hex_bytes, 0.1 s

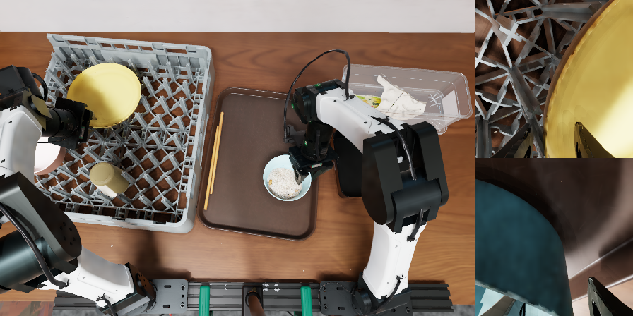R 172 755 216, -4 89 -44, 94 18 28, 40. L -357 673 329, 12 91 41, 24 -42 87, 27. Camera 792, 0 94 34, 100 0 0

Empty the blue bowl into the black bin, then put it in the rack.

7FD7FF7F37FF80D805A048018047E67F580F807B19
